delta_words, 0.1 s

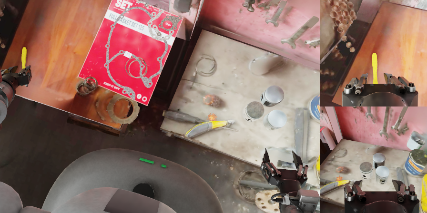R 320 1072 57, 6 72 69, 100 0 -8, 71. L -414 1165 317, -1 83 56, 100 0 3, 37. Camera 1273, 0 99 17, 100 0 0

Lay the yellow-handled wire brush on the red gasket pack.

R right 0 open 1 L left 2 down 7 away 2 tipaway 0 close 5
